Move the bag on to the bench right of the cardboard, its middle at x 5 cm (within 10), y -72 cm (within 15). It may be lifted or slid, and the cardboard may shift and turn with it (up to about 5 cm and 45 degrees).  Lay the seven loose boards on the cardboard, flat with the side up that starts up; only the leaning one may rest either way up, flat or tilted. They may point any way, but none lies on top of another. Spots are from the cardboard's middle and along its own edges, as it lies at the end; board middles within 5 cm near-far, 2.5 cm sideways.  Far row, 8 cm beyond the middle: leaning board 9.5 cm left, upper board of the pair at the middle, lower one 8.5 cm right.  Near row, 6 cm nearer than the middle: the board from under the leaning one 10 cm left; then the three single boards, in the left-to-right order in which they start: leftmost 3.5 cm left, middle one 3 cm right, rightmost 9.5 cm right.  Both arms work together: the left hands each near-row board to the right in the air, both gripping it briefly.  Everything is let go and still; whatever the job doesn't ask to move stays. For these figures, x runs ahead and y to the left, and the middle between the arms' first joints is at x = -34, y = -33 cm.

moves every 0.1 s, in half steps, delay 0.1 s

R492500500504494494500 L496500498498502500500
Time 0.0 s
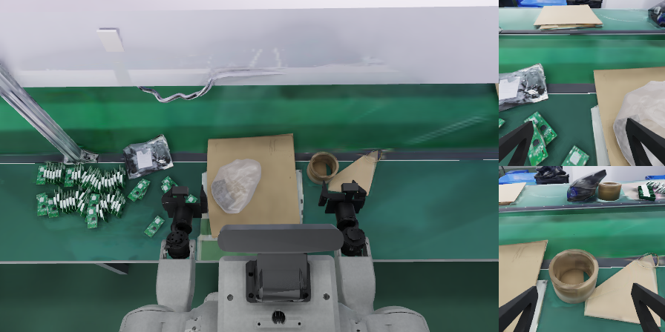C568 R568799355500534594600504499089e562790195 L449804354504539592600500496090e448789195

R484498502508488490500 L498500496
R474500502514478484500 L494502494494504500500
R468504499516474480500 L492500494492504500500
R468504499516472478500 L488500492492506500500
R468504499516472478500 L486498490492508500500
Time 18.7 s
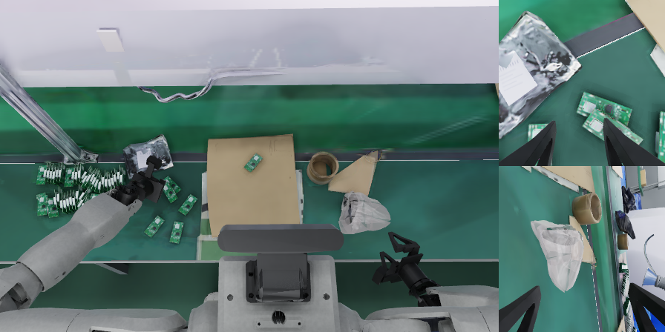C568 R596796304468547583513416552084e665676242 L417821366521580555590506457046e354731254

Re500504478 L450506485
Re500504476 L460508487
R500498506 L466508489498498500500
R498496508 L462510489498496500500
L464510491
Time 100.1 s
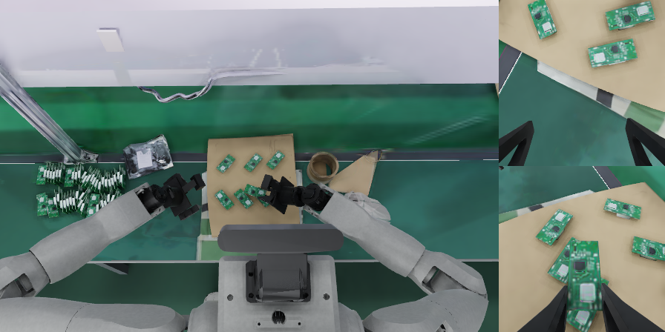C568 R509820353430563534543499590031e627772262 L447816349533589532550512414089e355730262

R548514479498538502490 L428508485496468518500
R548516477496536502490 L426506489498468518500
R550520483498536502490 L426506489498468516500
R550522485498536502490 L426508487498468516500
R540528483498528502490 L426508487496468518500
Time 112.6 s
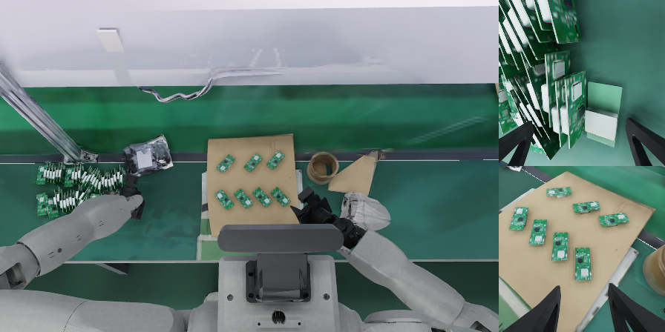C568 R534806340451562562578499562045e640764232 L386831345458590515588544482089e353722266

L496494500
L496494502
L496496506
L496496506
L496496506
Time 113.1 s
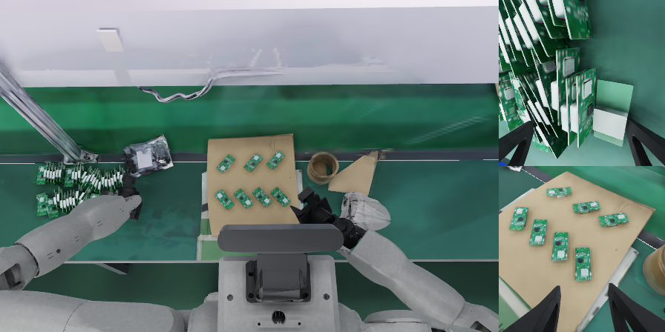C568 R534806340451562562578499562045e640764232 L384831345458589515588545482089e353722265

L494498506
L492496508
L494496506
L496496504
L496496504
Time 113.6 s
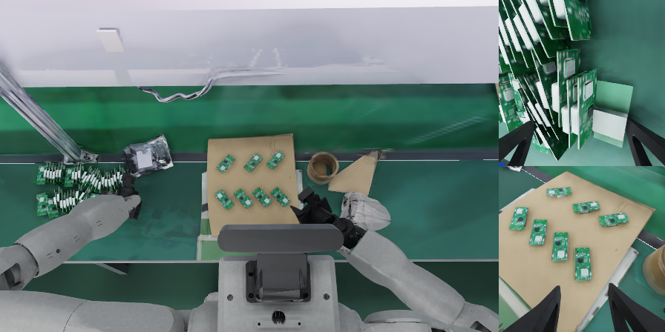C568 R534806340451562562578499562045e640764232 L384831345458590515588544482089e353722265

L496496506
L496498504
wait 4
L500496502
L500494502
L498492502
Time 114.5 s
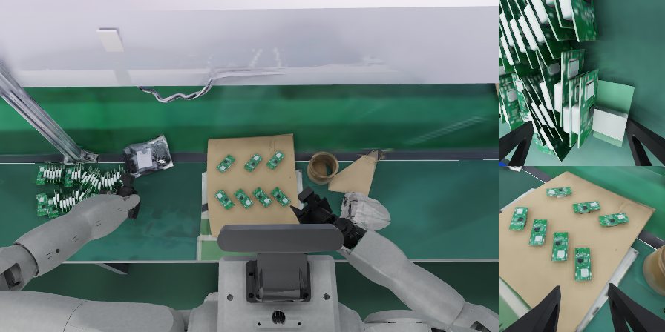C568 R534806340451562562578499562045e640764232 L383830346458589515588544482089e353722265

L498492500
L498492500
L498492500
L498492500
L498490500
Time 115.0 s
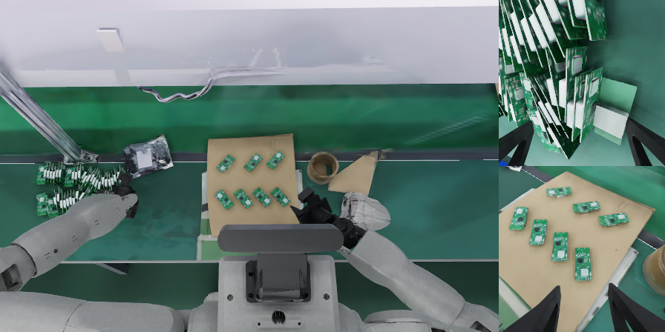C568 R534806340451562562578499562045e640764232 L381829346457589515588545482089e352721265

L498490500
L498490502
L500494502
hold
hold
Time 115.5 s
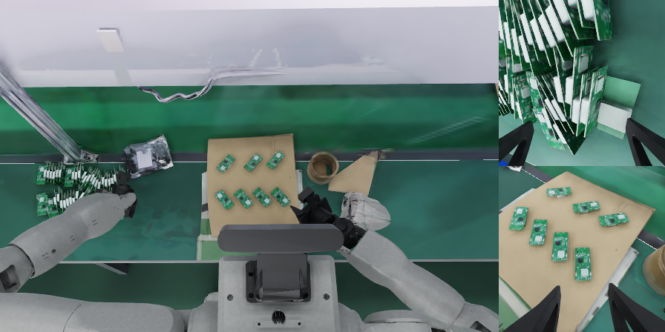C568 R534806340451562562578499562045e640764232 L381827346457589515588545482089e352720264

hold
hold
L510478500
L516456498
L528442498504506492500
L536440499508510486500
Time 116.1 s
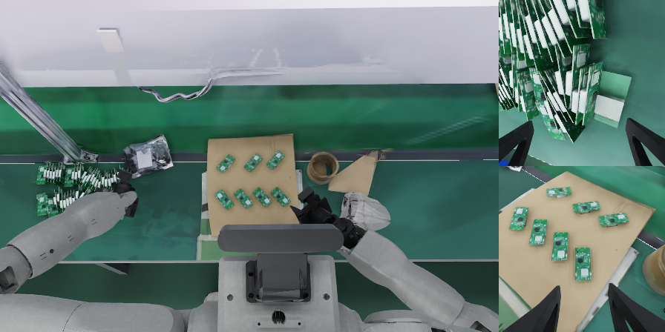C568 R534806340451562562578499562045e640764232 L385821346460590516588543482089e351717262

L542456487510516480500
L546468483512520476500
L548476481512522476500
L540480483510520478500
L526488486508512486500
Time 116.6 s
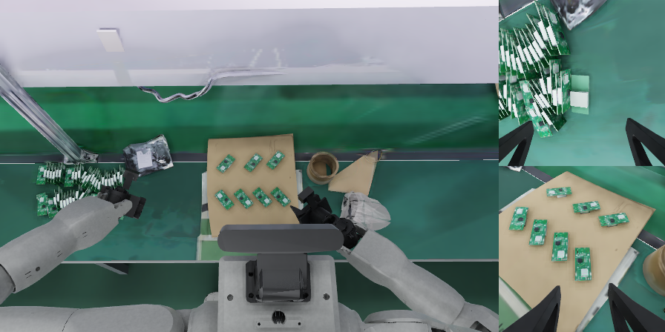C568 R534806340451562562578499562045e640764232 L397812344483594530591527469089e348709254

L520492486506510488500
L522494486506510488500
L524494488504510488500
L516496490504508490500
L512498492504506492500
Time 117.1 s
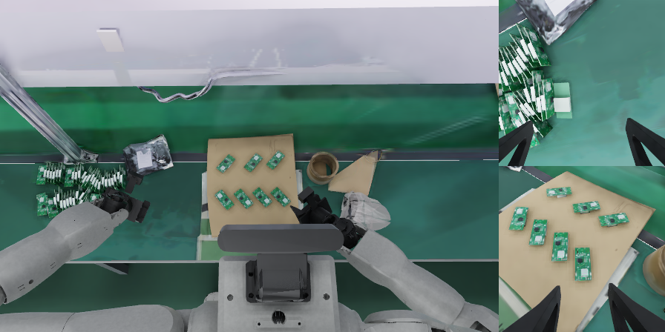C568 R534806340451562562578499562045e640764232 L403809343495593536591520463089e347705249

L512498490502506494500
L512500490502506494500
L514498492504506492500
L512498490502504492500
L506502490
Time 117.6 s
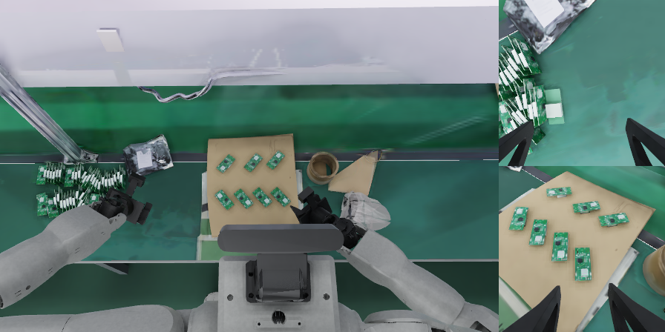C568 R534806340451562562578499562045e640764232 L406808342502592539590515459089e347704247

L500504496
L500504496
L500504496
L500504496
L502504496
L500504496
hold
